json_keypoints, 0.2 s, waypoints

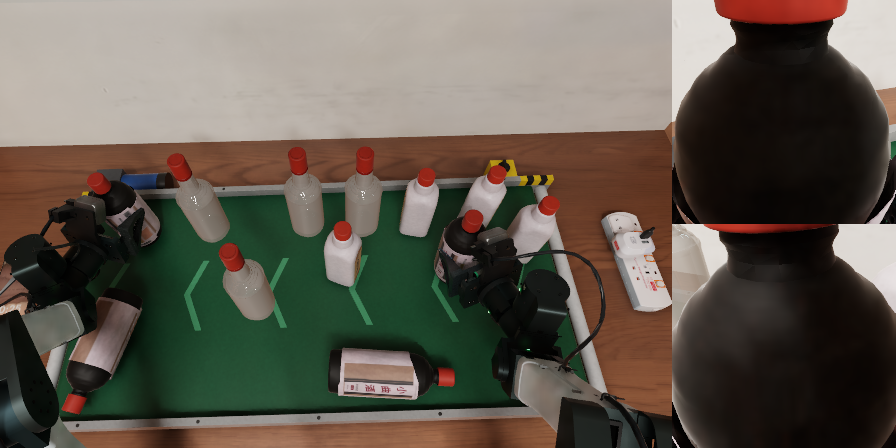R 407 -245 140, 90 34 -28, 36 -93 2, 75. L 499 371 142, 95 -27 -19, -27 -96 -1, 75. Camera 78 -37 843, 48 1 -88, -1 -100 -2
{"right": {"points": [299.1, -285.2, 173.3, 390.0, -200.3, 138.9, 424.0, -289.2, 141.1]}, "left": {"points": [385.4, 403.3, 164.6, 485.9, 325.7, 141.4, 511.8, 417.0, 142.7]}}

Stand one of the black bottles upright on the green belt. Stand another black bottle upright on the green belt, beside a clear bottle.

{"right": {"points": [300.4, -280.6, 170.3, 396.1, -211.7, 135.0, 416.9, -262.1, 135.2]}, "left": {"points": [387.6, 402.7, 162.7, 492.4, 342.4, 140.1, 508.2, 394.2, 140.0]}}
